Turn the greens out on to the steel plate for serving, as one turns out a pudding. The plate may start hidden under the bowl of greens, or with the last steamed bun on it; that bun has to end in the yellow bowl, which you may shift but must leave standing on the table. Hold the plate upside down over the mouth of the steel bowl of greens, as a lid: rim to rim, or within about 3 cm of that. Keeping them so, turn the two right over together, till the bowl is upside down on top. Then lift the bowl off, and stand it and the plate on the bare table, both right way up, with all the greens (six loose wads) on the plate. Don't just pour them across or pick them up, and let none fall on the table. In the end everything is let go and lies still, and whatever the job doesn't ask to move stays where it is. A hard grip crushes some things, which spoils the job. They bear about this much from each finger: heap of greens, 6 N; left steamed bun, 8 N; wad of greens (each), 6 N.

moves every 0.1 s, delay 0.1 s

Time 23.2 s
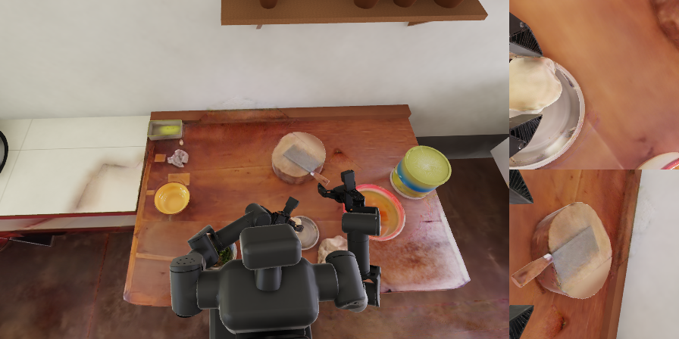C561 R589799401475559576595499532108e599788280 L555857365545585526577477441071e457784313

L500500500500500500495
L500500500500500500495
L500500500500500500495
L500500500500500500495
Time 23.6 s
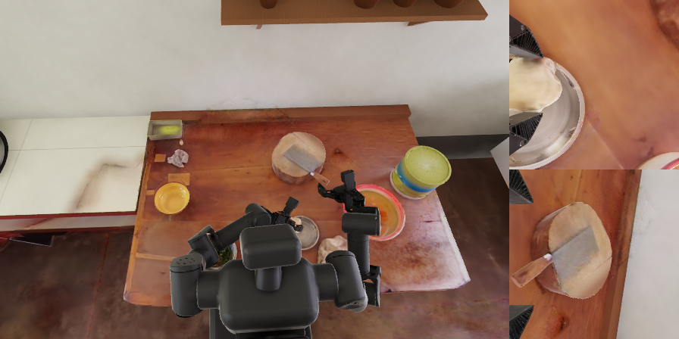C561 R589799401475559576595499532108e599788280 L555857365545585526577477441067e457784313

L500500500500500500495
L500500500500500500495
L500500500500500500495
L500500500500500500508
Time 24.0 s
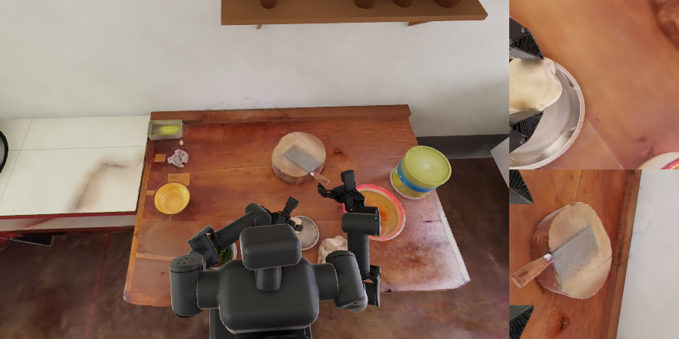C561 R589799401475559576595499532108e599788280 L555857365545585526577477441063e457784313

hold
hold
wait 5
L500497500
L500494500
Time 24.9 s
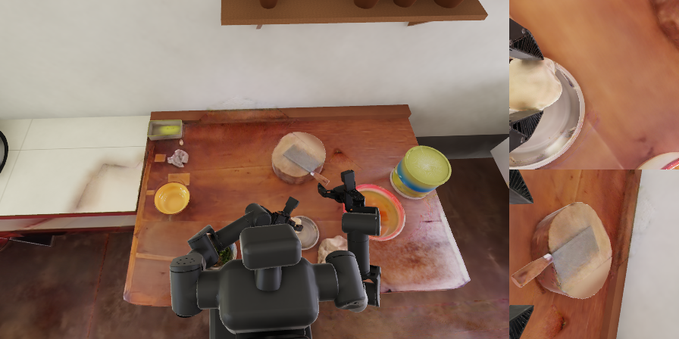C561 R589799401475559576595499532108e599788280 L555857365545585526577477441062e457784314

L500487501
L500482502
L497475503e491494510
L494471504e488492511
